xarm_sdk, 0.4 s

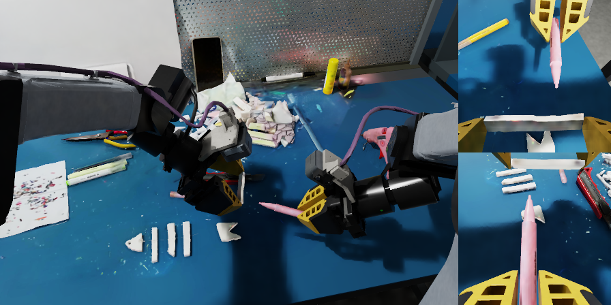R 269 -176 94, 20 82 -54, 97 -24 -1, 10. L 314 -67 118, -14 -77 -62, -99 15 4, 69. Camera -90 -30 579, 72 -5 -69, -7 -100 0
right.set_servo_cartesian([269.3, -176.4, 94.3, -179.4, -57.1, 75.8])
right.set_gripper_position(95)
left.set_servo_cartesian([313.8, -67.3, 118.5, 176.2, -51.4, -95.6])
left.set_gripper_position(628)

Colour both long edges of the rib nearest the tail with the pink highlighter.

right.set_servo_cartesian([270.2, -175.4, 92.1, -178.3, -57.6, 74.8])
right.set_gripper_position(0)
left.set_servo_cartesian([319.5, -79.6, 121.4, 178.2, -57.2, -98.4])
left.set_gripper_position(588)
